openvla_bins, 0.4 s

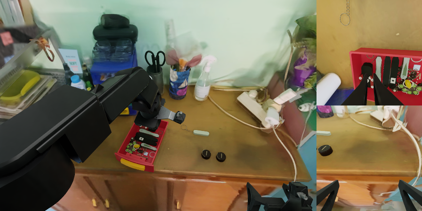R 309 233 517, 4 -39 92, 100 3 -3, 99. L -12 63 616, 14 53 83, -33 82 -47, 9. Camera 550, -1 -69 -72

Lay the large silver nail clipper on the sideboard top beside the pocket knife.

128 128 128 128 128 128 253 125 132 128 124 125 128 25
